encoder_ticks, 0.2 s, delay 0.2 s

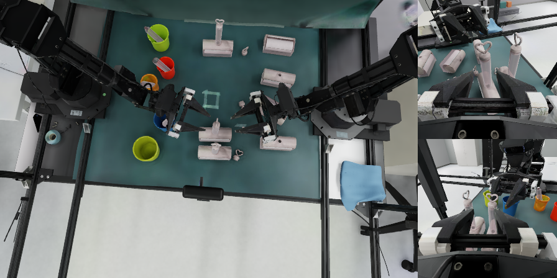R joints 16 -4 63 -4 -55 4, -118 -82 180, -32 94 -7, 95 32 -5, 35. L joints -14 6 50 -1 -43 5, -110 13 146, -23 -95 -22, -96 25 -7, 40. Camera -315 -9 901, 20 1 -98, 8 -100 1
2229,1997,2766,2003,1426,2095,35,1892,2114,2612,2041,1557,2107,40

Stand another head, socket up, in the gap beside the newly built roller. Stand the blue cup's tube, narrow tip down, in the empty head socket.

2278,1853,2801,1921,1621,2227,36,1890,2078,2602,2031,1681,2230,40
